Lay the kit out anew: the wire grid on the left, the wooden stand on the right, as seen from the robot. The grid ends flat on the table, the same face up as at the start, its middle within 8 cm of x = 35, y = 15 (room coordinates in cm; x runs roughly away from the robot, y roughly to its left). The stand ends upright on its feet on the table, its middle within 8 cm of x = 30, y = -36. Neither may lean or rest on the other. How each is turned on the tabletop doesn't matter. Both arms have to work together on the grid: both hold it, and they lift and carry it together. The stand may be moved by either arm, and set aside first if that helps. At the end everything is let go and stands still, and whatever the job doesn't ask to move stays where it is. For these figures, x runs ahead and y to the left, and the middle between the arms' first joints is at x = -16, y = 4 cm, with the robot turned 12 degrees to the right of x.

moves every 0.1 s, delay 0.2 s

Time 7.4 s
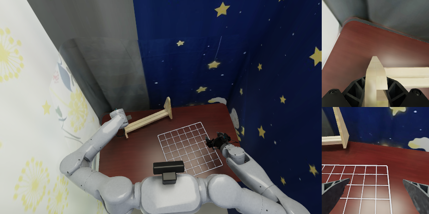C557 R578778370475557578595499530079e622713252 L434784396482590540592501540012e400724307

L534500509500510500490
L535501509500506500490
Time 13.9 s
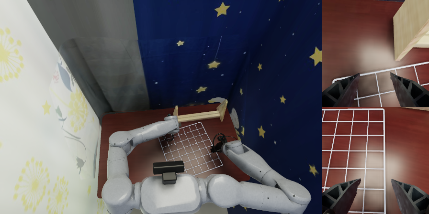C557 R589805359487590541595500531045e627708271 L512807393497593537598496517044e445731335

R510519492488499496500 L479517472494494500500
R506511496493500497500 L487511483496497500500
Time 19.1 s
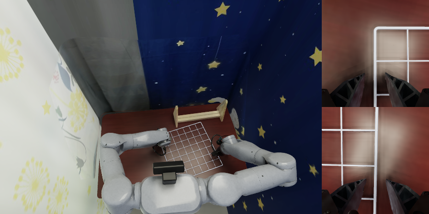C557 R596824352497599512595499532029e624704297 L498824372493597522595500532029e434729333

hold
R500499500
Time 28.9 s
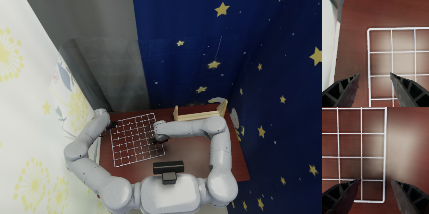C557 R495807368498599511597500524044e567710347 L408808396495598519598500522044e401711314

R494479498 L507479500503499500500
R497492500e502503499 L502491501
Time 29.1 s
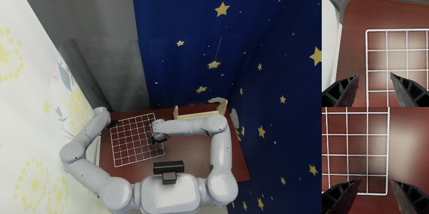C557 R494800367498599511597500524044e567707347 L411801395494598521597500524044e400709312

Re502507499 L500498501
hold
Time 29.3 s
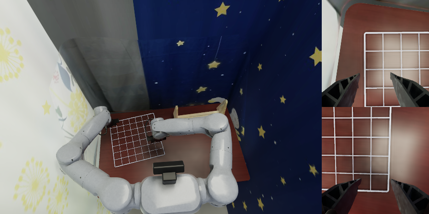C557 R493798367497599512597500525044e568707347 L411799395494597522597500524044e399708311

hold
hold
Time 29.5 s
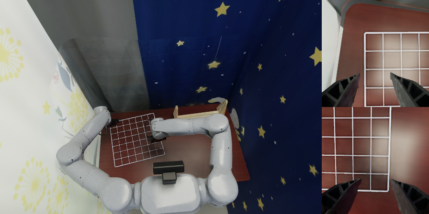C557 R493798367497599511597500524044e568708347 L411799395494597522597500524044e399708311

hold
hold
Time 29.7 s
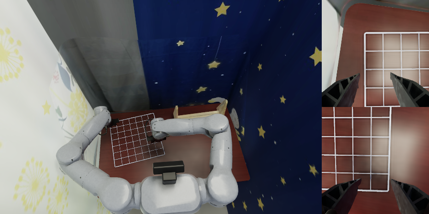C557 R493798367497599511597500524044e568708347 L411799396494597522597500524044e399708311

hold
hold
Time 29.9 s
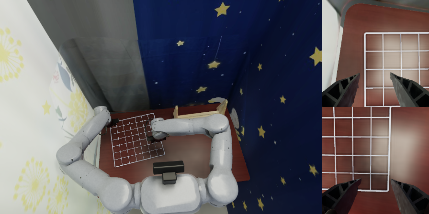C557 R493798367497599511597500524044e568708347 L411799396494597522597500524044e399707311

hold
hold
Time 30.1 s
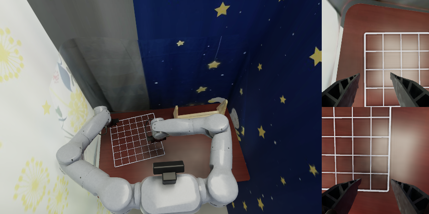C557 R493798367497599511597500524044e568708347 L411799396494597522597500524044e399707311

hold
hold
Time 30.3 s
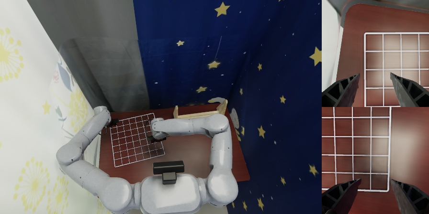C557 R493798367497599511597500524044e568708347 L411799396494597522597500524044e399707311

hold
hold
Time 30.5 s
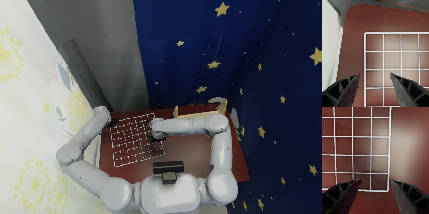C557 R493798367497599511597500524044e568708347 L411799396494597522597500524044e399707311

hold
hold
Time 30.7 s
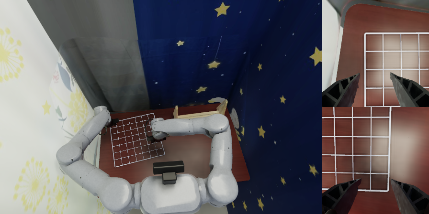C557 R493798367497599511597500524044e568708347 L411799396494597522597500524044e399707311

done
